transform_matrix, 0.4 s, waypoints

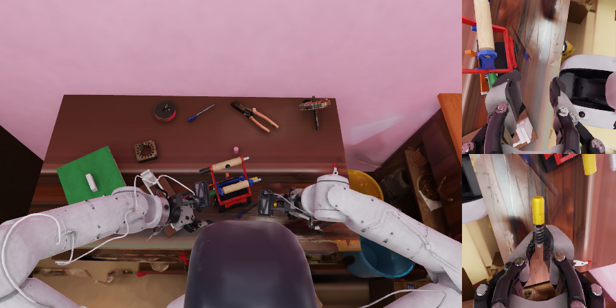R 367 -161 179, 22 32 -92, 97 -11 20, 9. L 329 65 210, 13 -75 -64, -99 -17 0, 34. Camera 78 14 1111, 45 -2 -90, -1 -100 1
right matrix: 0.034 0.974 0.222 0.367 0.942 -0.105 0.318 -0.161 0.333 0.199 -0.922 0.179; gripper: 0.009
left matrix: 0.107 -0.986 0.131 0.329 -0.635 -0.169 -0.754 0.065 0.765 -0.002 -0.643 0.210; gripper: 0.034

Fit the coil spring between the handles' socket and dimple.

right matrix: -0.403 0.896 0.186 0.401 0.859 0.300 0.415 -0.126 0.316 0.327 -0.891 0.217; gripper: 0.000
left matrix: 0.106 -0.986 0.131 0.329 -0.635 -0.168 -0.754 0.065 0.765 -0.003 -0.644 0.210; gripper: 0.035
